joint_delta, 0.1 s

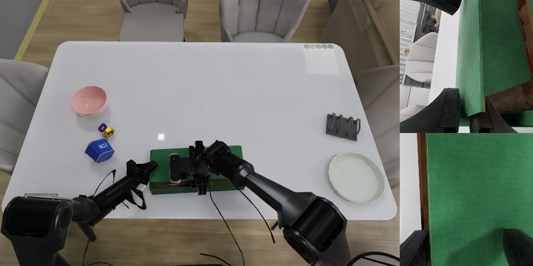R joints 43 106 -79 2 48 -53, 313 2 92, 20 24 -95, 97 5 22, 59. L joints -5 106 -22 43 -67 66, 330 130 86, 68 -69 -27, -38 -1 -92, 5. Camera -3 -5 896, 49 -1 -87, -1 -100 1

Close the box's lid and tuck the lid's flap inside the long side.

R488519470531536477499 L507497498506514489498
